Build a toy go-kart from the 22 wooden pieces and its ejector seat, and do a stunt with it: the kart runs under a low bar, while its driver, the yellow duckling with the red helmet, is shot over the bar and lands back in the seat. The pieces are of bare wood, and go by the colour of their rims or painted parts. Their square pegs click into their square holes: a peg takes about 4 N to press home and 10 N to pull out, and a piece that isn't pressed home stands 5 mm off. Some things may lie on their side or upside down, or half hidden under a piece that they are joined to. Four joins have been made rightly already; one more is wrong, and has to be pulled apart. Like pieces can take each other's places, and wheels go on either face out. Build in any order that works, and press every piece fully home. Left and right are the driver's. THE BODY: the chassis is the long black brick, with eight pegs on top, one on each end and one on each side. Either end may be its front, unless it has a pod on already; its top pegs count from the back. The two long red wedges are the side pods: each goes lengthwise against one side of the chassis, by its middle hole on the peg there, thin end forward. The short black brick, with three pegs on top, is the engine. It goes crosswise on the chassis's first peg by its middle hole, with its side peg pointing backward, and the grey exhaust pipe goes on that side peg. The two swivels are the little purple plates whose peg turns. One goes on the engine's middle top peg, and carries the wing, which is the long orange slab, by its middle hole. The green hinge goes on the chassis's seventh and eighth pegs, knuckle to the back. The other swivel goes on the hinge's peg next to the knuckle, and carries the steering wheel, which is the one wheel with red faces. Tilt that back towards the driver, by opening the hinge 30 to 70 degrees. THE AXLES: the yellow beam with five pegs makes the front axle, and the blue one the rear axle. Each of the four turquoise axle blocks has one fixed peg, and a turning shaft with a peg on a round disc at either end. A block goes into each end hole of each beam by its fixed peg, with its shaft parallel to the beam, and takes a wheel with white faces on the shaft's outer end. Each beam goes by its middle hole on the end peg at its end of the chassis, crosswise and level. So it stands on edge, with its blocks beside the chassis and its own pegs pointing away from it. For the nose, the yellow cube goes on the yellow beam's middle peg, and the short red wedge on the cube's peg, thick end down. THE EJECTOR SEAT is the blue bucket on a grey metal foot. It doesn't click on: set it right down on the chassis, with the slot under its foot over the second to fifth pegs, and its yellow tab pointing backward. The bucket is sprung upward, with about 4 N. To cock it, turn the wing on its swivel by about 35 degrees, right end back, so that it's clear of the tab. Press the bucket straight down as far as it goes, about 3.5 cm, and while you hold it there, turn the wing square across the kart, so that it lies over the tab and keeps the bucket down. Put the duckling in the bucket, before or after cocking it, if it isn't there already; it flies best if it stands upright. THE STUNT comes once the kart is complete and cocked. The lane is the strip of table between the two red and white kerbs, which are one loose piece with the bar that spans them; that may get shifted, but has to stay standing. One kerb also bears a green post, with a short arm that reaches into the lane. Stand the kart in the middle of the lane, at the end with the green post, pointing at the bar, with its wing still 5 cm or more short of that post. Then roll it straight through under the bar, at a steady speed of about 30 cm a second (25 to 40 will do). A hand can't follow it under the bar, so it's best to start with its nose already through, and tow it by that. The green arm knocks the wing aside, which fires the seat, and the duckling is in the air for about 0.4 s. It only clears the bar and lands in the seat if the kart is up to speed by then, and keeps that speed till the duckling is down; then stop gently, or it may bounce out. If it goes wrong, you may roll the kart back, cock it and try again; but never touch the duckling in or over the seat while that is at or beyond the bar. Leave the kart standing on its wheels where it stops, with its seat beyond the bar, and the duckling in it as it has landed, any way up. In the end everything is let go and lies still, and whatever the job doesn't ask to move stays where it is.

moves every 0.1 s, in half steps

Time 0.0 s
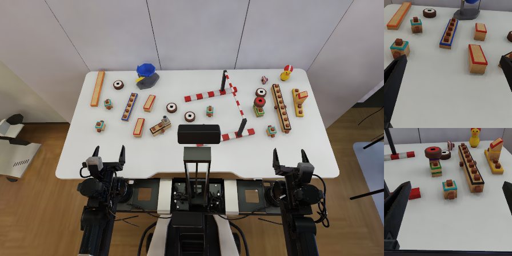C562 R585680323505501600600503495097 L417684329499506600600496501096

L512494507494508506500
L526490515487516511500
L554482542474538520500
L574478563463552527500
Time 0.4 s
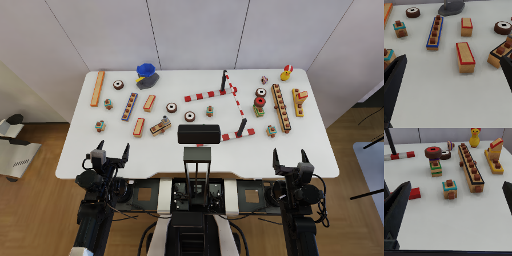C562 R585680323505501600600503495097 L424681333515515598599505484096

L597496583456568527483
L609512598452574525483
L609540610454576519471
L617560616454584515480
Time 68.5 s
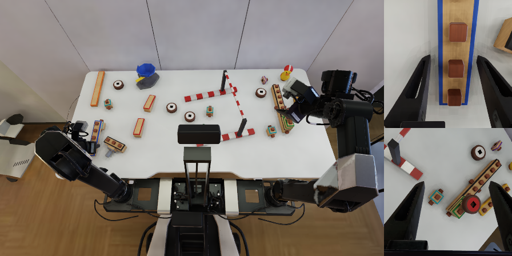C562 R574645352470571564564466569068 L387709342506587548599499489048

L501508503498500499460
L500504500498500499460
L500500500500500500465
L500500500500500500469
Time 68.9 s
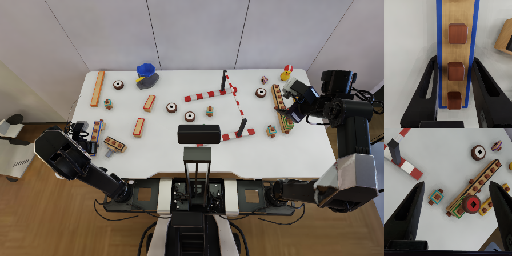C562 R574645352470571564564466569068 L387710342506588548599499489031

L500500500500500500469
L500500500500500500469
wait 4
L500484500
L500468500
L497426505
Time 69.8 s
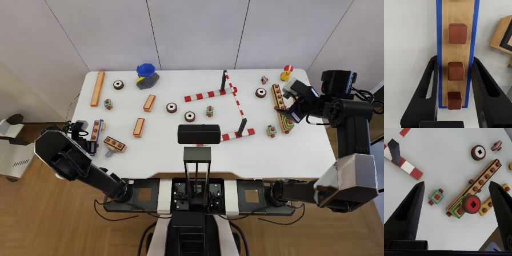C562 R574645352470571564564466569068 L388707341508588546599496489031

L493392512501498503490
L481402556493490500490
L475430597483482497490
L491468625479484497490
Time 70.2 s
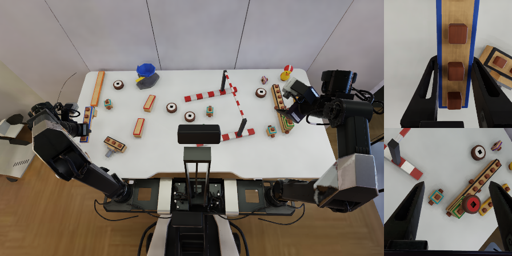C562 R574645352470571564564466569068 L385691353504592540600494502031

L507490632477484496490
L529504631482484499490
L540510631485484502490
L560514622488486504490
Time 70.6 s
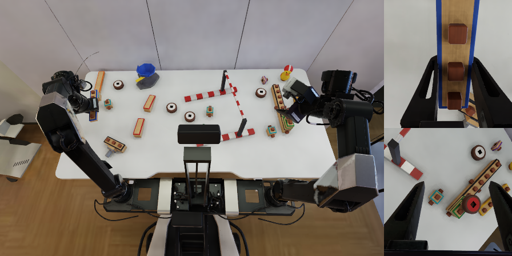C562 R574645352470571564564466569068 L390691376499596528598496519031

L568516620491484507490
L575524605496486507490
L573530597499488506490
L537534559498494503490
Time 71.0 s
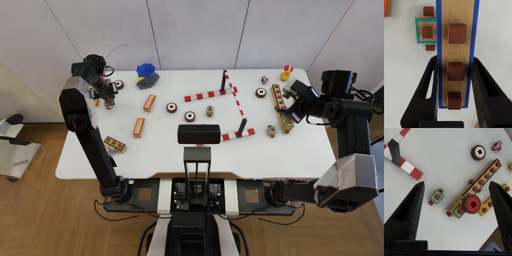C562 R574645352470571564564466569068 L403695395492596526595500530031

L502532532
L485518510
L488504504
L495498501
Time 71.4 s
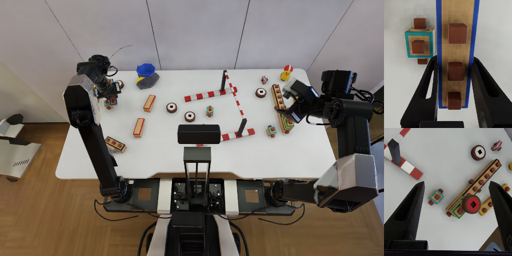C562 R574645352470571564564466569068 L403698398492597524595501530031

L495498501
L495496501
L496496500
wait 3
L485500510
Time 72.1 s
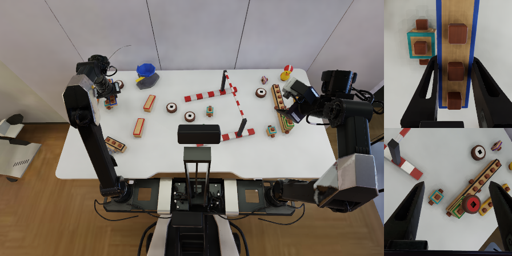C562 R574645352470571564564466569068 L402698398492597525595501530031

L470502519
L461506523
L465512519
L475512515
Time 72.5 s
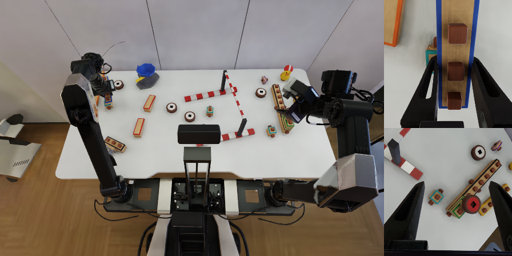C562 R574645352470571564564466569068 L396698402491596526595501530031

L479508511
L482508510
L486506508
L488506509
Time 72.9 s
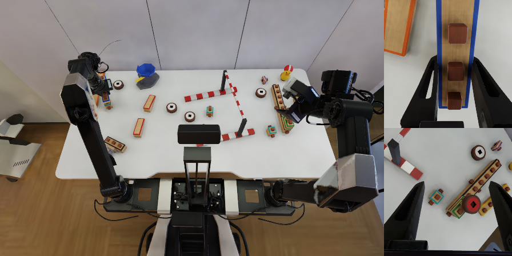C562 R574645352470571564564466569068 L392699404491596525595501530031

L489506507
L489506507
L493508503
L499510502
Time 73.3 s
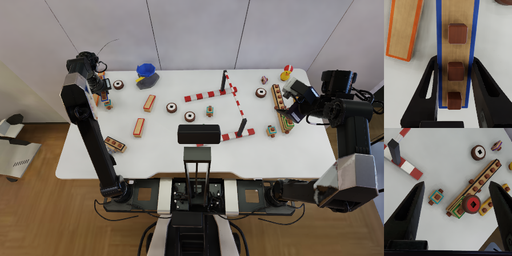C562 R574645352470571564564466569068 L390700405491596525595501530031

L502508501
L502506501
L503504499
L503504499
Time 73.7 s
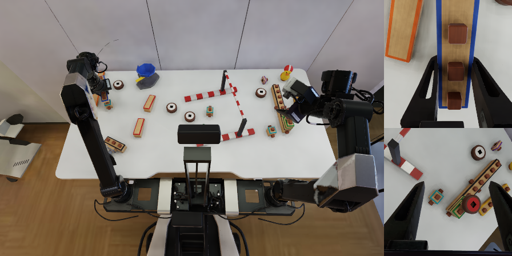C562 R574645352470571564564466569068 L390700405491596525595501530031

hold
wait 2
L504506500
L505512499
L507512497
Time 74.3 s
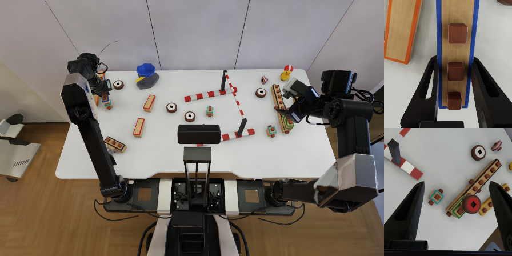C562 R574645352470571564564466569068 L391702404491597525595501530031

L507508497
L504504500
L502502501
L503502499
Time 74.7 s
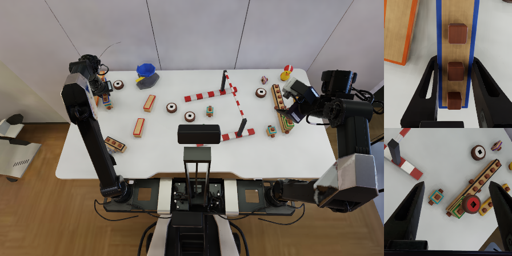C562 R574645352470571564564466569068 L391703404491597525595501530031

hold
hold
hold
hold
L502506497
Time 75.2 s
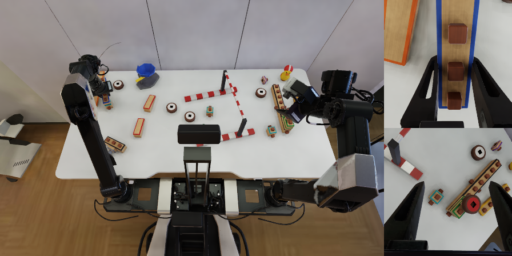C562 R574645352470571564564466569068 L391703404491596525595501530031

L501512494496502500490
L503516490494502499490
L503520490492500498490
L505526487490502497490
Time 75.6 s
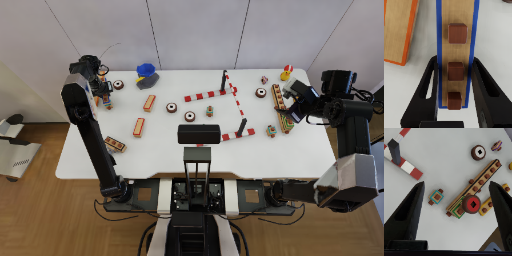C562 R574645352470571564564466569068 L391704404491596525595501530031

L505532484489504496490
L505532484490500497490
L502530485489496498490
L503526488491498499490
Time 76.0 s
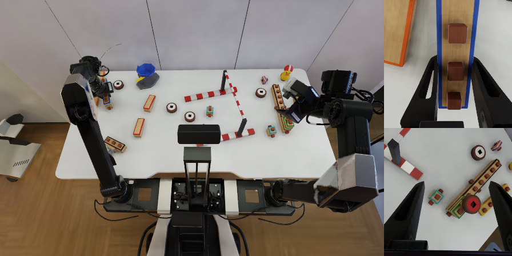C562 R574645352470571564564466569068 L391705404492596525596501530031

L503526488492500498490
L502518492494502499490
L500510496497502498490
L498504499498500499490
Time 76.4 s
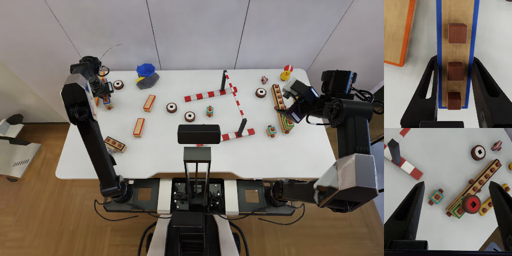C562 R574645352470571564564466569068 L391705404491596526595501530031

L498498503500500500490
hold
hold
hold
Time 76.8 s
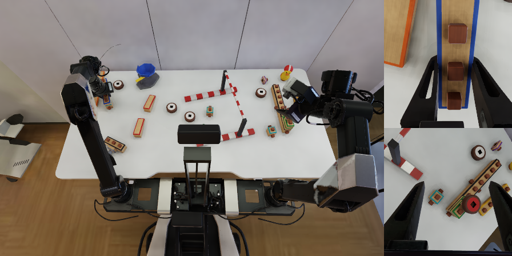C562 R574645352470571564564466569068 L391705404491596525595501530031

hold
hold
R503512514502494489500
R504522528502488480500
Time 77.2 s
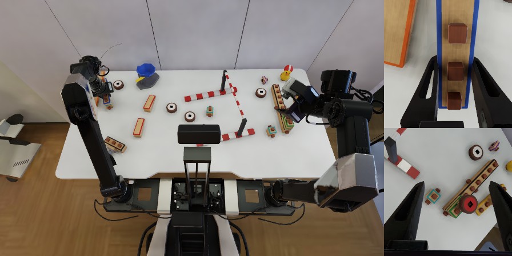C562 R575646353472571564561462569068 L391705404491596525595501530031

R507550558499472460500
R511570583497460442500
R509588598492454435500
R506594599491450434500
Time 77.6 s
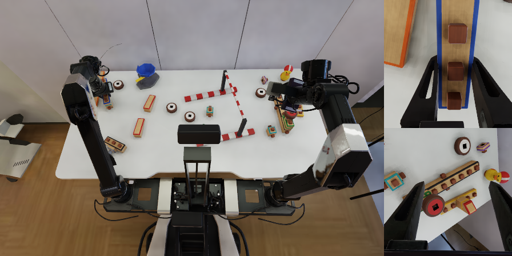C562 R578659369486580558519445581068 L391705404491596525595501530031

R503594597488448435500
R504594595488446435500
R502592594484444437500
R501590592483446439500
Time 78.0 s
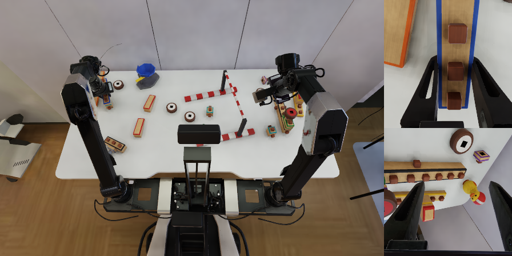C562 R579677387506587548461457582068 L391705404491596525596501530031

R500590591480444439500
R499592588480442439500
R497594582481448447505
R498594573479456453505
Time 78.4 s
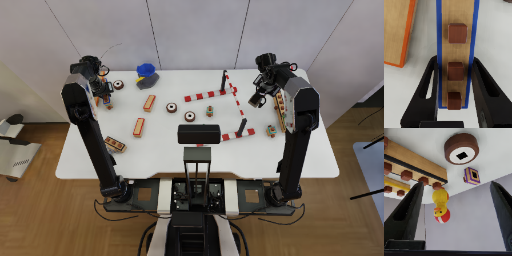C562 R580694403524587542421492561071 L391705404491596525596501530031

R502574548488476474500
R501554526497492493500
R503522507
R504508500
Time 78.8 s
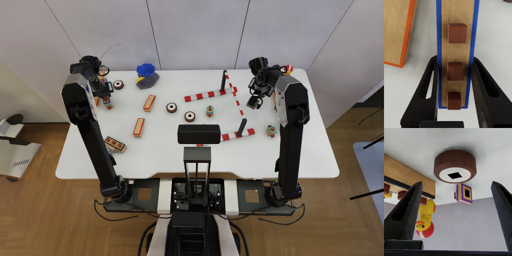C562 R580703408528587541417500555073 L391705404491596525596501530031

R503502499
hold
hold
R508510510500506500500
R513520517500508500500
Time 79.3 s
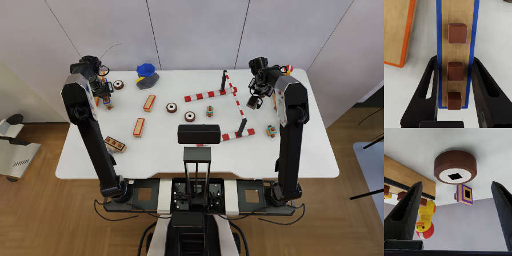C562 R580704409528587541417500556073 L391705404491596525596501530031

R515526518500508500500
R513524513
R508518510
R506516506
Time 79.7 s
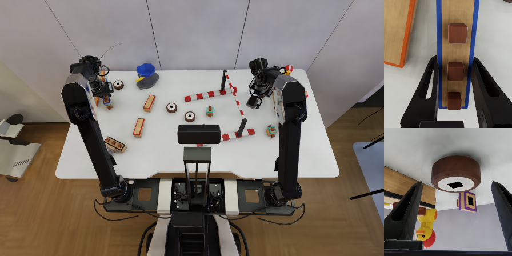C562 R582708411529587541419500558073 L391705404491596525596501530031

R507516504
R507516504
R507516504
R505514503
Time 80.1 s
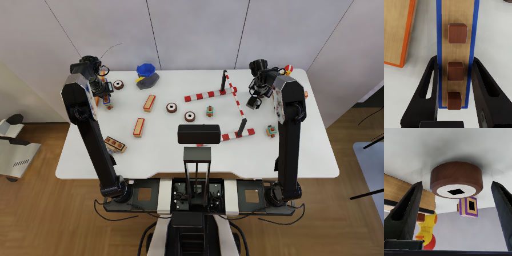C562 R583710412529587541419500559073 L391705404491596525596501530031

R504510500498500499460
R503506499498500499460
R502502501498500499460
R502502501498500499460
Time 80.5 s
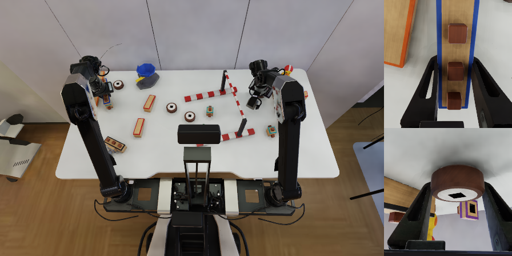C562 R583711412529587540419500559051 L391705404491596525596501530031

R502502501498500499460
R503502499500500500460
hold
hold
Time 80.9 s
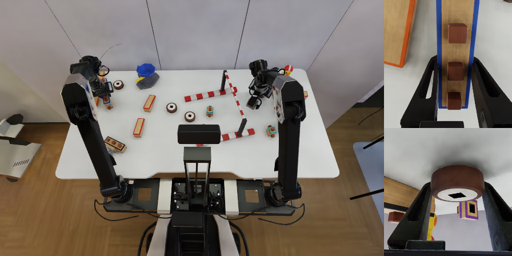C562 R583711412529587540419500558051 L391705404491596525596501530031

hold
hold
R501482498 L500482500
R501464498 L500466500
R495420501 L530438501510490494490
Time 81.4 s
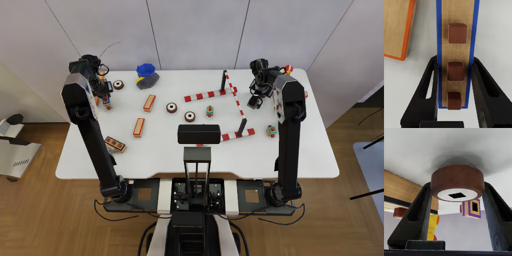C562 R584708411530588538419502559051 L392702403492597523595500531031

R487382506506500501490 L555418505520482491490
R457360505521498503490 L599416498526474483490
R432360501529494506490 L623424492530468476490
R399374489533490508490 L636436483529470471490
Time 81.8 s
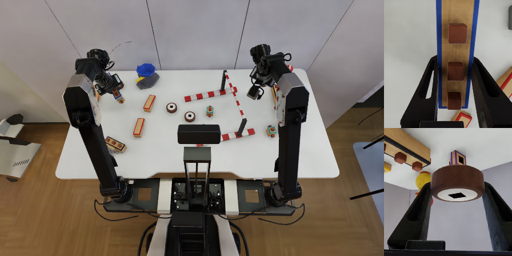C562 R576685411528584547419494558051 L410691402499594535584482550031

R391386484536490510490 L634438478527470467490
R382398476537488515490 L631436476524472463490
R380404470536488517490 L633436472521474461490
R377416464537488520490 L632438470518474457490
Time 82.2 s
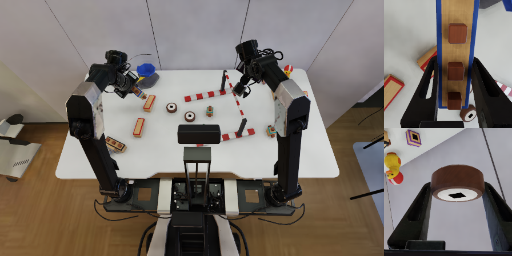C562 R556666407517572567418473550051 L435682398513587547562456565031

R372424461537486524490 L632438467516476454490
R366440451535484528490 L624442464512478453490
R366448448534486532490 L618444463507482453490
R364468440532484536490 L586456472504488465490
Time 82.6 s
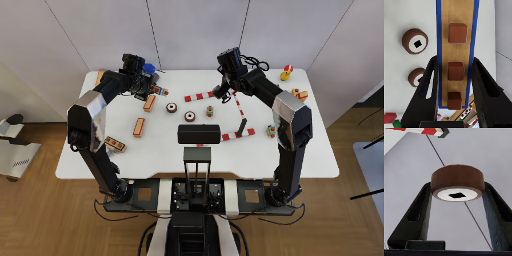C562 R531655399498555584423446534051 L458674391531579553533439572031

R362482434531482537490 L555466482506494478490
R368504428526480541490 L526478492504498489490
R370516425524480545490 L508484498505500496490
R384534426519480542490 L503488499
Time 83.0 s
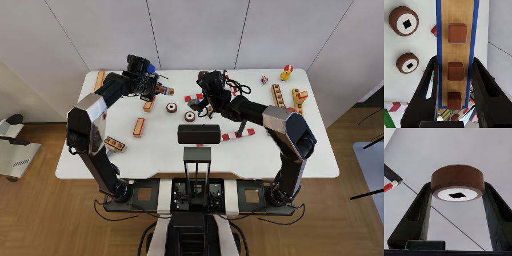C562 R506656388476534591441421513051 L463672389534577554528437572031

R388546426515480541490 L503488499
R400560445512484535490 L503486502
R404572461509484528490 L502488501
R430558488502490515490 L502490501
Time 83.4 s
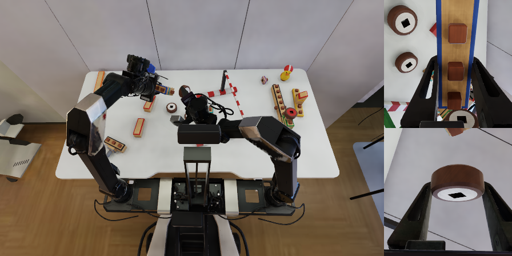C562 R489664380461519590459409502051 L463672389535576554528436572031

R452534506500496504490 L502492501
R474500508
R486488501
R493490496
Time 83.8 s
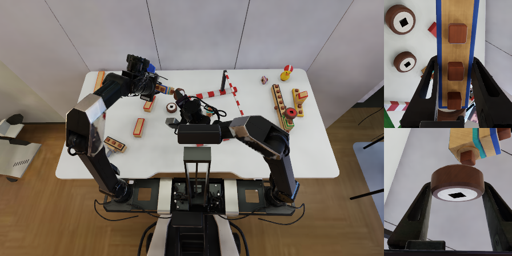C562 R484670380460519590460409502051 L463671389535576555528435571031

R495492497
R497492498
R495492497
R497492498
R498494499
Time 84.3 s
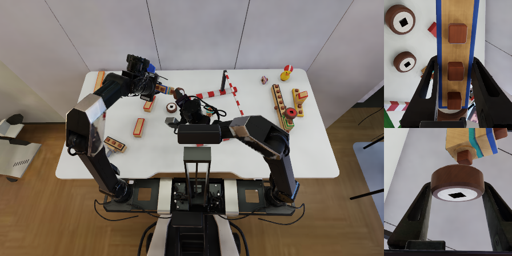C562 R483669381460519590460408501051 L463671389535576555528435571031

R499498497
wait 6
R495498504501498503490
R490496506
R489496510502498504490
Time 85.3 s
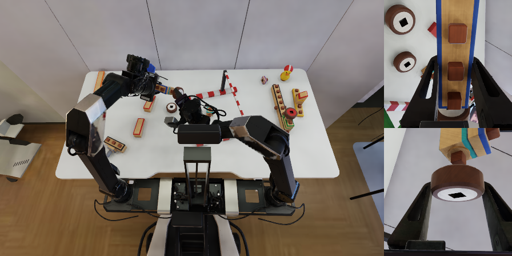C562 R482667381458517589462407500051 L463671389535576555528435571031

R489498510
R493504508
R493506508
R497506505
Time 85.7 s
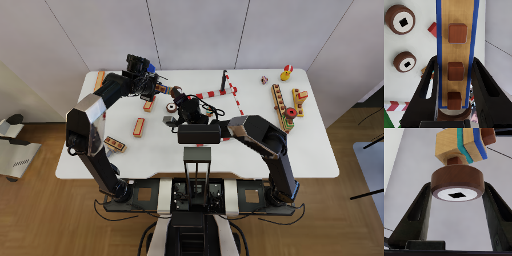C562 R481668381458516589463407500051 L463671389535576555528435571031

R498504503
R500502504
R500502504
hold
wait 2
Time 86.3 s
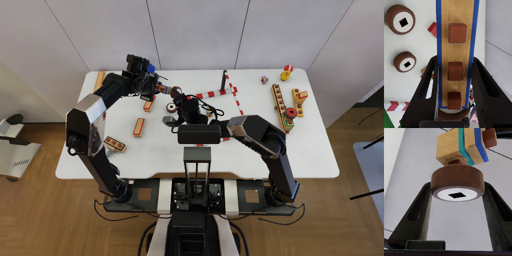C562 R480668382458516589463407500051 L463671389535576555528435571031

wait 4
R497502501
R495504504
R494504506
R494504506
R495502504
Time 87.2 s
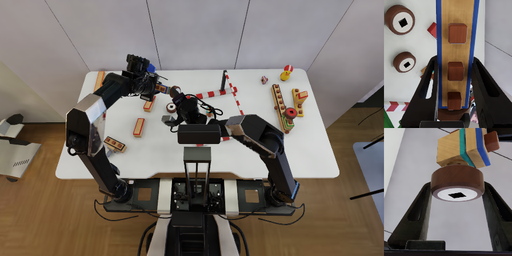C562 R480668383458516589463407500051 L463671389535576555528435571031

R495502504
R496502502
hold
hold
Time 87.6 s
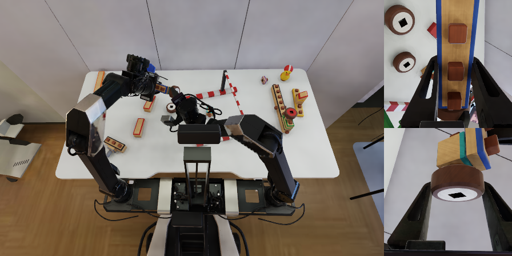C562 R479669383458516589464407499051 L463671389535576555528435571031

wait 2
R498502499 L507498497499502497490
R497506498498498499490 L514496492499506497490
R494508499 L517496491499506497490
R492512498 L523492488499508495490
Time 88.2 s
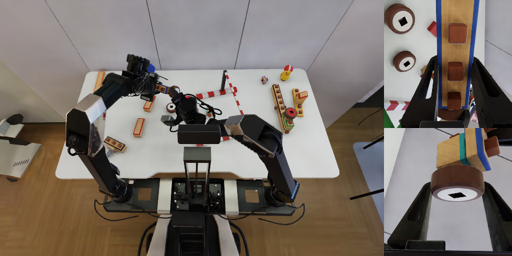C562 R479669383457516589463407499051 L464671389535576555528435571031

R489514498498496496490 L528490484500510493490
R489516498 L528492484500510493490
R489518498497496501490 L527492486500512493490
R488522497497494505490 L531490483500514493490
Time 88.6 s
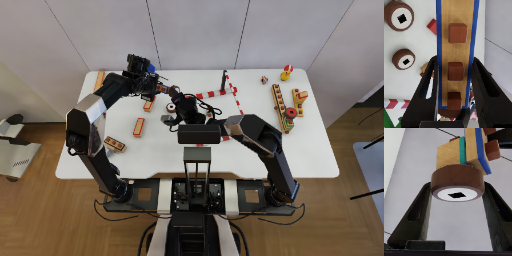C562 R479669383458516589464407500051 L464671389536575555527435571031

R485522498498496496490 L531490483500512493490
R481520496499500486490 L532490482500512493490
R485516498498496487490 L532490482500512493490
R485518498494490494490 L533492480498512492490
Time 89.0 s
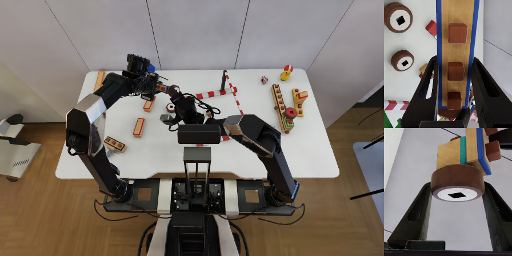C562 R478669384459517590461408500051 L464670390535575556527435571031

R487520499493490500490 L533492480498514492490
R488522497491492507490 L534490478498514492490
R489522496496496502490 L533492480498514492490
R487522495500498496490 L532492482500514493490
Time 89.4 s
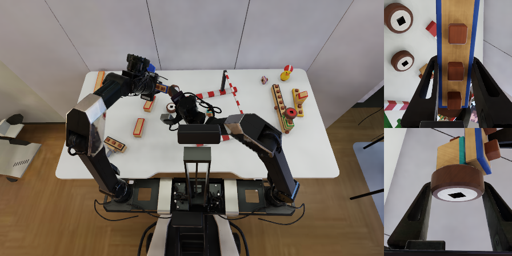C562 R478669384457517589464407501051 L464670390535575556527435571031

R490518494501498494490 L525494485499510495490
R491516495500498496490 L517498487498508496490
R493512496 L511500490499506497490
R495510497499498497490 L506500494498502499490
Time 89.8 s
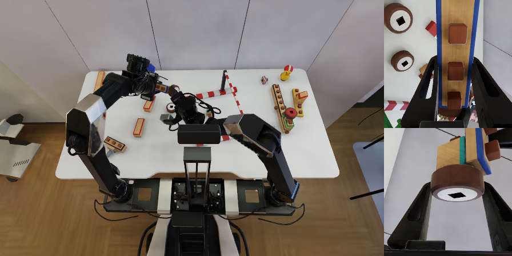C562 R478669384458516589463407500051 L464670390536575556527435571031

R496508495500500500490 L502502497
R498506496 L497504498499500502490
R499502497 L493504500499498502490
R501500498 L489506503498496503490
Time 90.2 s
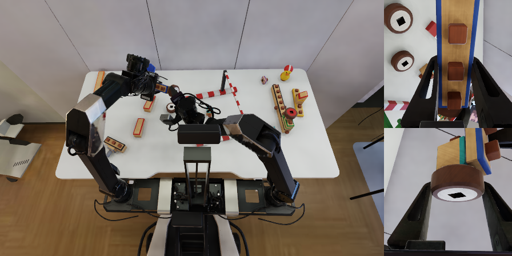C562 R478669384458516589463407500051 L464670390535575556527435571031

R501498498500502500490 L488506504
L492504502
L493504503
L493504503
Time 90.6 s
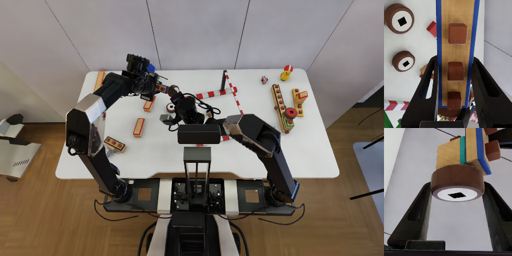C562 R478669384458516589463407500051 L463671389535575555527435571031

L492504502
L492504502
L492504502
L493504503
L493502503
L493502503
L493502503
L493502503
R500500500 L499498502
R498502499500498500490 L505496499501502498490
